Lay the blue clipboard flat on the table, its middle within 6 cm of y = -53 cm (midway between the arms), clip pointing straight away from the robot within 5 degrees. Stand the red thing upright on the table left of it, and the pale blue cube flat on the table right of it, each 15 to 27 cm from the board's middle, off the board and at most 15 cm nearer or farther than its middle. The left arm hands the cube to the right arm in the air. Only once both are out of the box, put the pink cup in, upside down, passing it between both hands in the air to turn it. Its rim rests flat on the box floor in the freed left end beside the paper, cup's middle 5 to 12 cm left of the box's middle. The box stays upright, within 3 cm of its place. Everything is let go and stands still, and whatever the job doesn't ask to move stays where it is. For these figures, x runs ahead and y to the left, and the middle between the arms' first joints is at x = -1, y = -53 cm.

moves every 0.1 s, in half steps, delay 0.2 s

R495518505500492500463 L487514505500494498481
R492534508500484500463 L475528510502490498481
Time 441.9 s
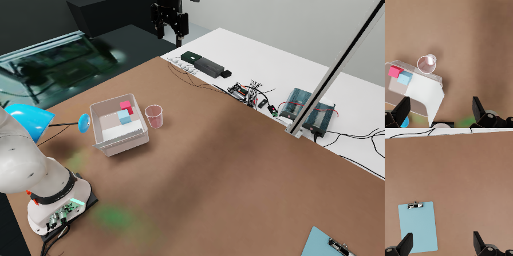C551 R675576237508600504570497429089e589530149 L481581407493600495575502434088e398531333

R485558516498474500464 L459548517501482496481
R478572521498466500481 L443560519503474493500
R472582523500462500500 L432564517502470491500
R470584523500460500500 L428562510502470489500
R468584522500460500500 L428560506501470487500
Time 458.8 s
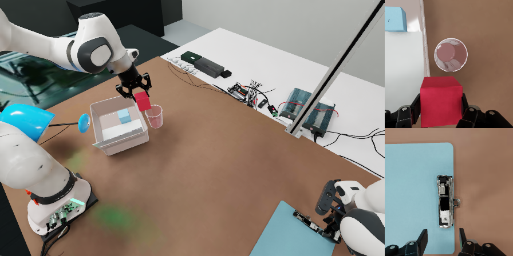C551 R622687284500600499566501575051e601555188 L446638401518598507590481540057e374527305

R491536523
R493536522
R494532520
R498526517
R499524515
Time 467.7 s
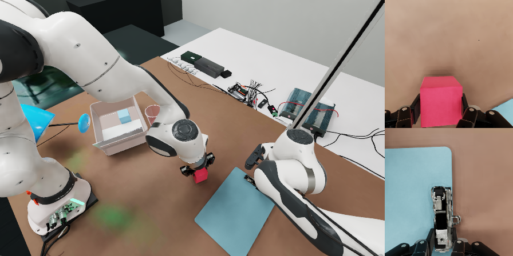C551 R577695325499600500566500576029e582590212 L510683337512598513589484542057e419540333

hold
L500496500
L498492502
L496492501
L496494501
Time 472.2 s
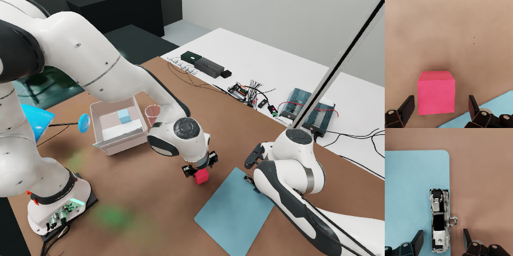C551 R577695327499600502565499576069e582591212 L513680337514598511589483543079e418539332

R485434477499500506500 L419412549504504507500
R479436470500500508500 L414420548502504508500
R474438467503500512500 L414426548502504508500
R470440468505500515500 L414430548499504506500
R468444468506502517500 L414436548499504506500
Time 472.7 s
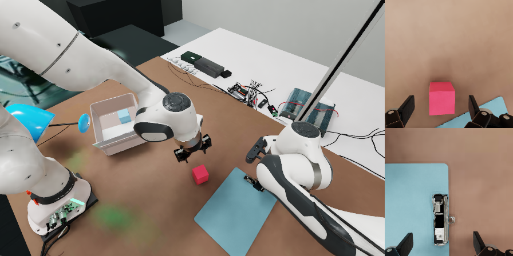C551 R575686329497600506565498576088e583585210 L504665346512599511589484543079e404531324

R468446466506502517500 L411442551499504506500
R466446467506502517500 L409448553499504506500
R464446467506500517500 L409454553499504504500
R464446465508500517500 L409458551497504505500
R466446467508500517500 L409464549497504505500
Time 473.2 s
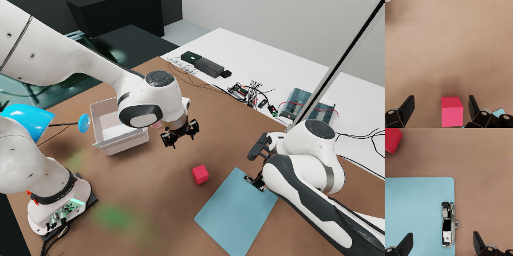C551 R570677328489599512565498576088e586576206 L492656356510599511589486543079e392528314

R467446464507502515500 L410468549495504505500
R467446464505502515500 L410472549495504503500
R468446466505502515500 L412476546495504503500
R468448466508502517500 L412480546495504503500
R468448468508502517500 L413482544495504503500
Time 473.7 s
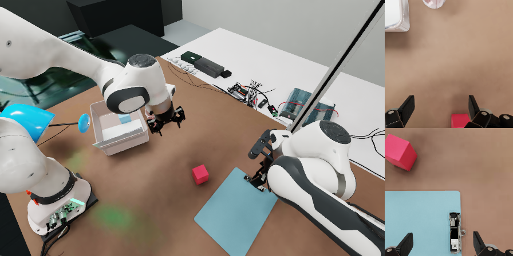C551 R564668328481596519565498576088e588568202 L477652368508599510589489543079e384527309

R470450468508502517500 L415484543492504502500
R470450468507502515500 L415484543492504502500
R469452470507502515500 L415484543492504502500
R467452472507502515500 L417486543494506501500
R466454475508502517500 L417486543494506501500
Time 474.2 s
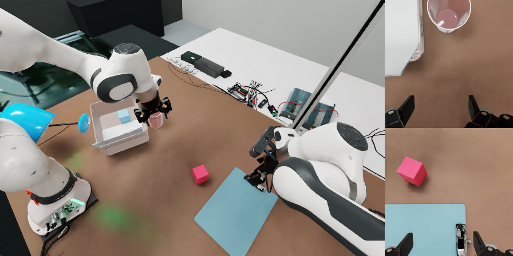C551 R558660327472592526565498576088e590562198 L463651380505599509589491544079e380527308

R466454477508502517500 L417486543494506501500
R466456477508502517500 L416486545494506501500
R467458479508502517500 L416486545495506503500
R465460481510502516500 L416488545497506503500
R464462484510502516500 L416490547497508503500
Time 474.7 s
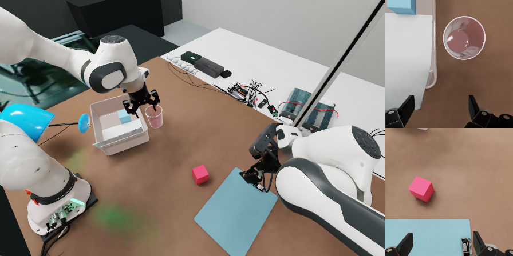C551 R551652328463587533565499576088e592558194 L449651391505600506589493545079e378527309

R464464484509502514500 L418492547495508503500
R462466486507502515500 L419496549495508505500
R462468488507502515500 L421502550493508506500
R461470490508502517500 L426506553493508506500
R460472495508502517500 L429514557493508504500
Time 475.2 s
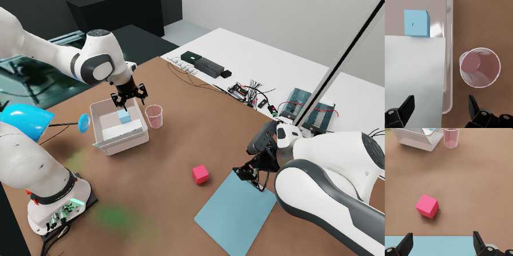C551 R543646329455580540565498576088e594557193 L434651401504600506589494545079e377527310

R461476499508502517500 L432522560493508504500
R458480503510502518500 L434530562493508504500
R457484508510502518500 L436538563493506504500
R453490510508502519500 L441546564495506503500
R454492512509502521500 L442554562495508503500
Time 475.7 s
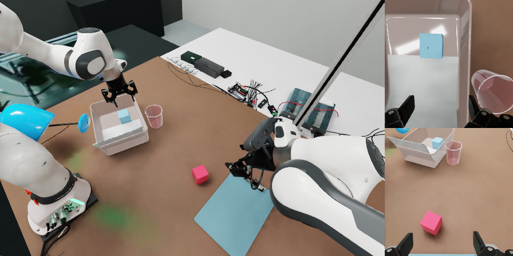C551 R536639331449573546566497576088e595557192 L420655410502600504589496545079e378527316

R452494515509500521500 L446562559495508503500
R454494516509500521500 L451564554495508503500
R468496513504500518500 L467548544497508503500
R474496512503502514500 L477546536496508501500
R480496513503502512500 L484540530498506500500
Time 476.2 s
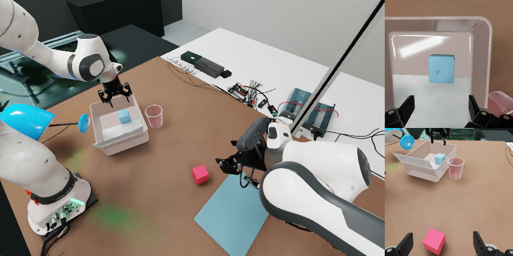C551 R528637334444565551565497576088e596560194 L409665419500600502589499545079e382528328

R480494511503502512500 L485538526498506498500
R481496508501502512500 L487534523498506498500
R483498506500500510500 L490524519497506497500
R485500507500500510500 L496520517497506497500
R485500507500500510500 L499518515499504496500
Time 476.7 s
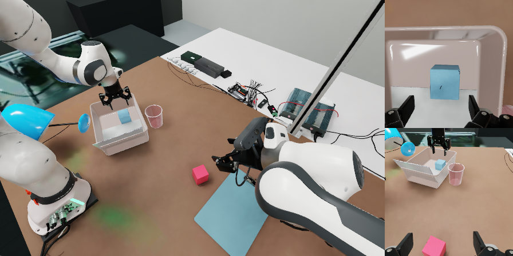C551 R525636336442561553566497575088e597563196 L405673423498600501590502544079e385530337

R483500508500502510500 L501518512499504494500
R483500506500502510500 L501520512499504494500
R481500506500502510500 L500520510497504495500
R483500506500500510500 L500518510497504495500
R485502505498500509500 L502512510497504495500
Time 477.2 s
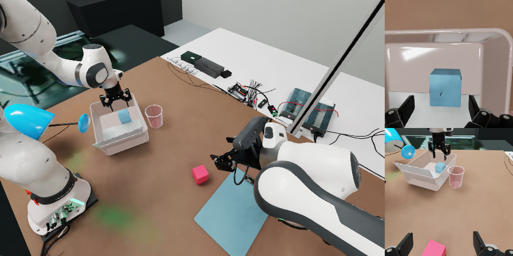C551 R524636337441560554566497575088e598564197 L404676423497600501590502544079e386532340

R488502503498500509500 L505506511499504494500
R488502503497500507500 L504502509499504494500
R488502501497500507500 L504500509499504494500
R488502501497500507500 L504500509499504494500
R490502500497500507500 L504500509499504494500
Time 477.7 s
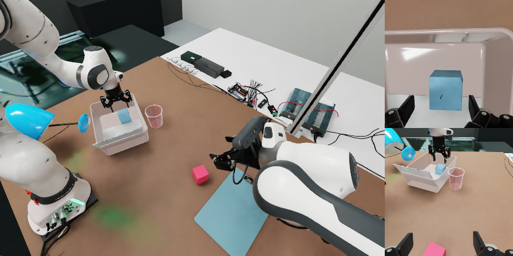C551 R523635337440558555566498575088e598565197 L404678424497600501590502544079e387532342

R492504500 L504500507
R494502501 L503502503
L504502501
L504502499
hold
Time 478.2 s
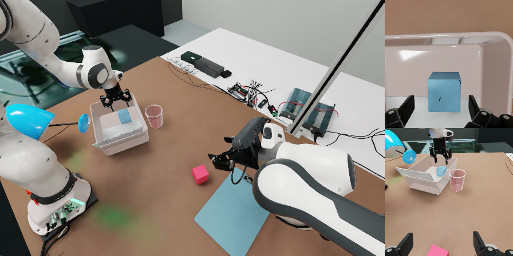C551 R522636337438557554566501575088e598566198 L404678425500600501590500543079e387532342

hold
hold
hold
hold
hold
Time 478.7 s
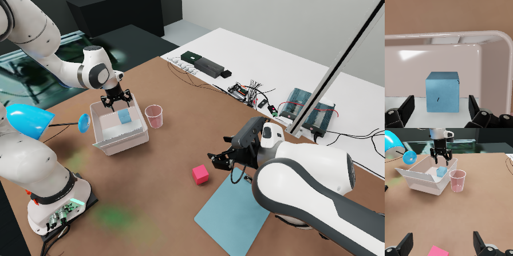C551 R522635338438557554566501575088e598566198 L404678425500600501591500542079e387533343

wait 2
L498512500
L495528505
L495544505
L494556510
L498560511
L500558510
L500542510
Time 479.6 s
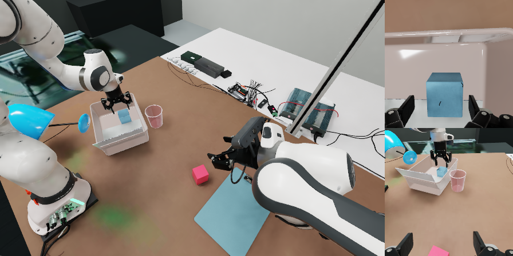C551 R522636338438557554566501575088e598566198 L404683424500600499591500542079e388534346

L501524512
L501510512
L500502510
L502500508
L501500506
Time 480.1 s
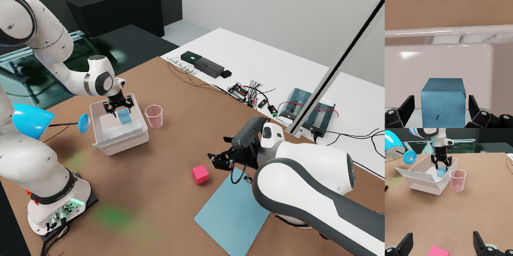C551 R522636338438557554566501575088e598566198 L403689425500600498591501542079e390537352

L501502504502500500460
L500502502500500500460
L500502500500500500460
L500502500500500502460
L500502500500500502460
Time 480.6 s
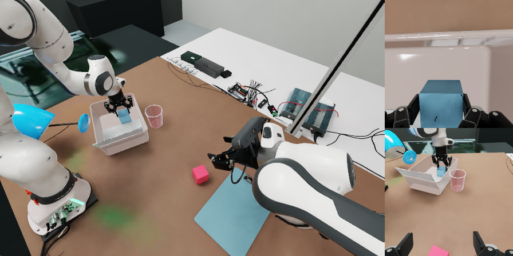C551 R522636338438557554566501575088e598566198 L404689426500600500591500542059e390537352

L500502500500500502460
L500502500500500500460
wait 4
L500484498
L500464498
L505436495
L508408492
L513386485
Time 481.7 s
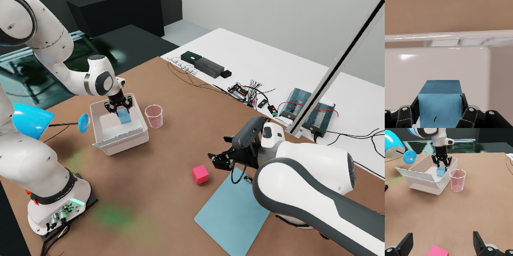C551 R522635338438557554566501575088e598566198 L404689426500600500591500542056e390537351

L517374476498494502490
L522374469498490502490
L524380460498490502490
L524386454498490502490
L526392449498490502490
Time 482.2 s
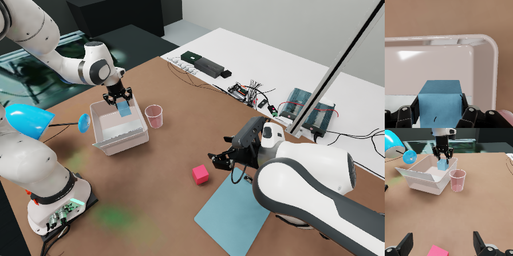C551 R522635338438557554566501575088e598566198 L408673427501600501590499543056e386532340

L529398444498488502490
L534402441498488502490
L541410436498490502490
L544418433499490504490
L549428427499490504490
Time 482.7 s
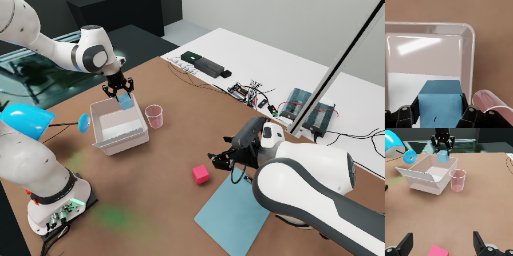C551 R522636337438557554566501575088e598566198 L415657422502600501588498548056e382528327

L551436425499488504490
L553444425499488504490
L555450424499486504490
L557456424499486504490
L558462421498486502490
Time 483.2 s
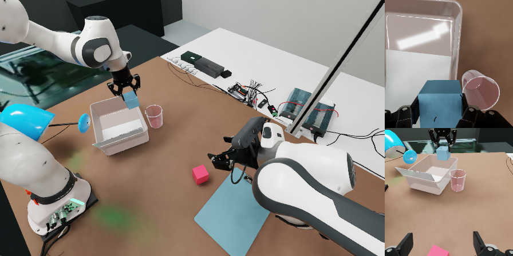C551 R522636337438557554566501575088e598566198 L428647413501600500585499552056e380527317

L560468421498486502490
L562472421498486500490
L562474421498486500490
L562476421498488500490
L560476421498488500490
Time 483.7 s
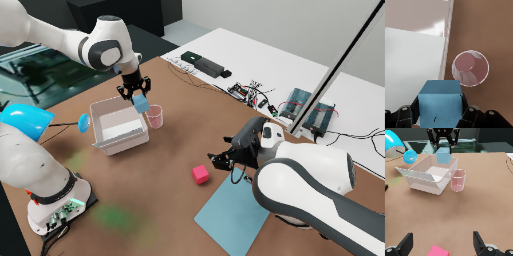C551 R522636337438557554566501575088e598566198 L442644403500600501582499557056e380527312

L560478421496486501490
L559476423498486500490
L562476427498486500490
L562474431498486500490
L565472432498486500490
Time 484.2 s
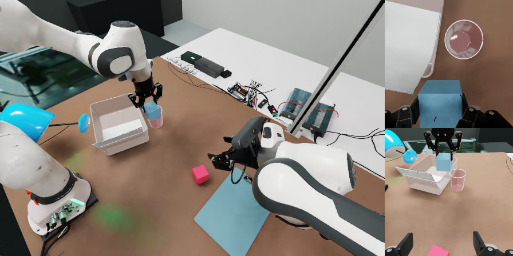C551 R522636337438557554566501575088e598566198 L456643391500600501580499561056e381527310

L568474436498486500490
L570476435498486500490
L572480437497486503490
L574484438497486503490
L574486438495488503490
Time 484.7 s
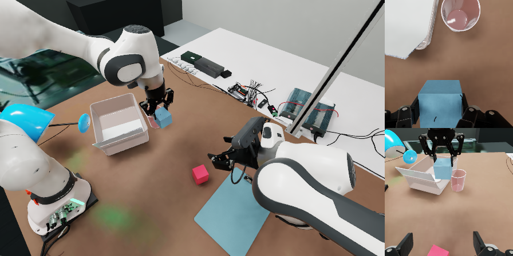C551 R522636337438557554566501575088e598566198 L470641379501600502576498565056e383527309

L577488440495488503490
L575488440495486503490
L575488440495486503490
L575488442495486503490
L573486443497488505490
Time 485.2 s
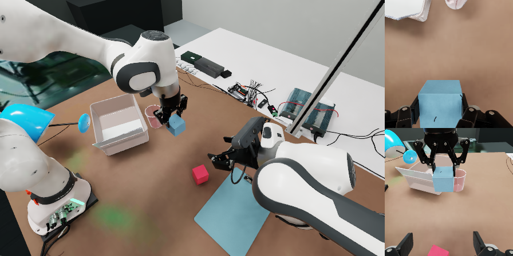C551 R522636337438557554566501575088e598566198 L484641368502600502573497569056e387527311

L572488445497488505490
L566488448499488506490
L546488465500490508490
L539488471500492508490
L532488478502494508490
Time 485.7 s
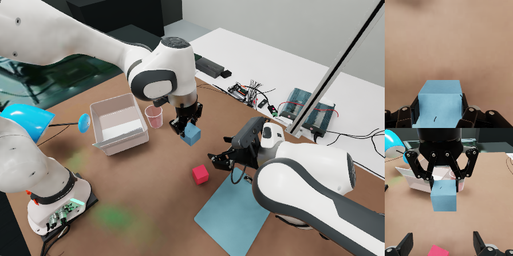C551 R522636337438557554566501575088e598566198 L499640357503600499569498573056e392528315

L528488479502496508490
L524488480504496507490
L515488486504496507490
L510488490504496507490
L506488492504496507490
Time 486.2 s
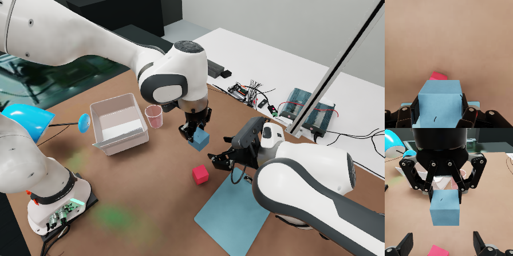C551 R522636337438557554566501575088e598566198 L506640351503600498568499574056e397529318

L506488492504496507490
L508488490504496509490
L508488490504496509490
L506488492504496507490
L503488497504496507490
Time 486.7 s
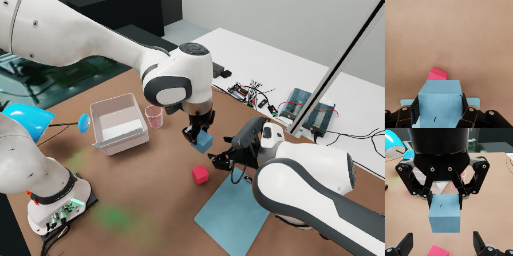C551 R522636337438557554566501575088e598566198 L509640349503600498568499574056e398529319

L498488500504496507490
L495488503504496507490
L493488504504496507490
L493488504504496507490
L493488504504496507490
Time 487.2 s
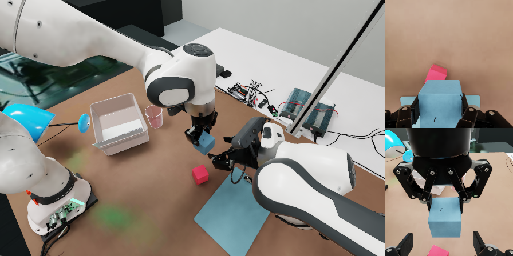C551 R522636337438557554566501575088e598566198 L510640348503600498568499574056e399530320

L495488503503498505490
L496492501
L496496501
L497500503
L497502503
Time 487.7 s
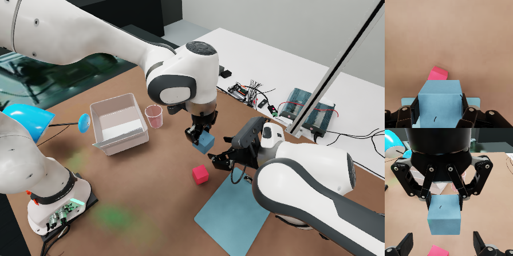C551 R522636337438557554566501575088e598566198 L510639348500600499567500575056e399530320

hold
hold
hold
hold
R492506508
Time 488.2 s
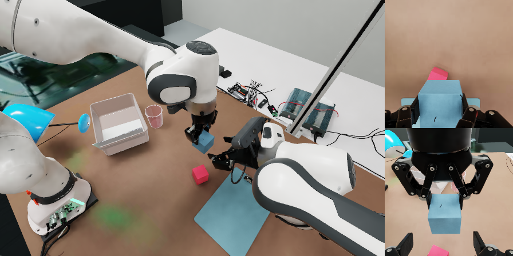C551 R522636337438557554566501575088e597566198 L510639348500600500566500575056e399530320

R483512516
R473520525
R467526534
R469520538
R470520541
R472520541
R477524542
R478524540
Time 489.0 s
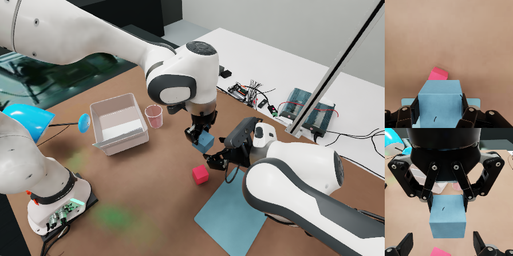C551 R518638339439559553566501575088e594567200 L510639348500600500566500575056e399530320

R480526537
R480526537
R477526536
R479524535
R482522531
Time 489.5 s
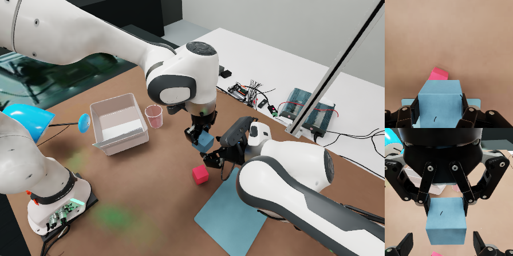C551 R516640341439558554566501575088e591569202 L509639348500600499566500575056e399530320

R486518528
R489518525
R491516525
R493516522
R491518523
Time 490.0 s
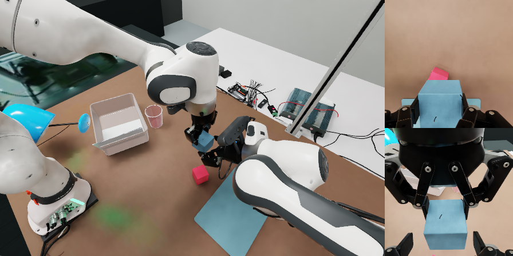C551 R514641343439558554567501575088e590571203 L509639348500600499566500575056e399530320

R492516520502500500460
R496512517502500500460
R499504513502500500460
R501496506500500500460
R502492500500500500460
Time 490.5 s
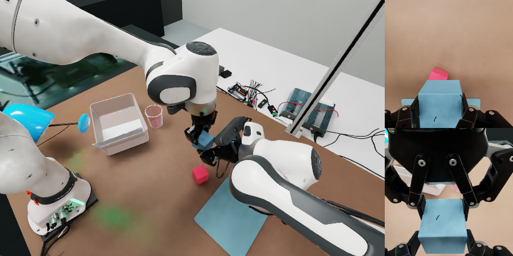C551 R513644345439558554566500575063e589574205 L509639348500600500566500575056e399530320

R502492498500500500460
R502492498500500500460 L502498498
R502492498 L502498498
R502492498
R502492498
R502492498
R502492498
R501494496
R501494496
R501496496
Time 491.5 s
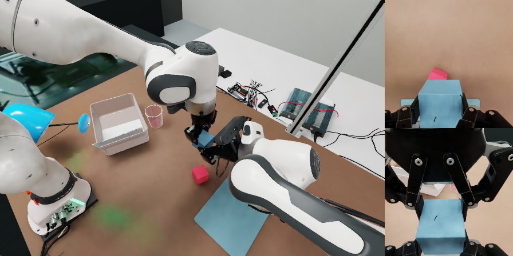C551 R513644346439557554566500575056e589575205 L509639349500600500567500575056e399530320

R501496496 L499502496
R501498496 L499502496
R501498496 L499502496
R501498496 L499502496
R501498496 L499502496
R501498496 L499502496
R501498496 L499504496
L499504496
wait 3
